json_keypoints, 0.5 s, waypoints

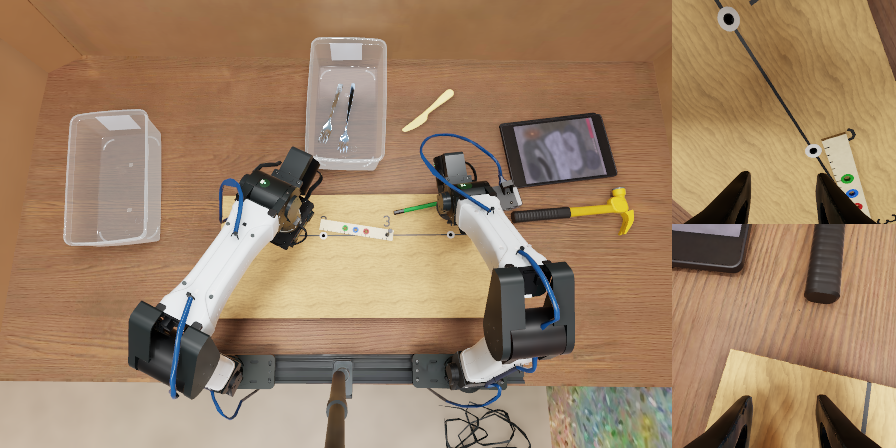R 355 -317 59, 14 -58 -80, -97 -24 1, 35. L 301 105 129, 0 -1 -100, 85 -52 0, 35. Camera 145 0 919, 20 2 -98, 0 -100 -2
{"right": {"points": [337.9, -247.4, 155.0, 381.7, -310.1, 58.4, 328.1, -323.6, 58.7]}, "left": {"points": [301.1, 105.6, 249.2, 324.5, 90.7, 129.3, 277.6, 119.2, 129.2]}}

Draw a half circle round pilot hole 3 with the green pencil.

{"right": {"points": [342.9, -120.4, 160.0, 390.7, -195.0, 74.5, 337.3, -207.1, 72.8]}, "left": {"points": [301.0, 105.7, 249.2, 324.1, 90.9, 129.3, 278.0, 118.9, 129.1]}}
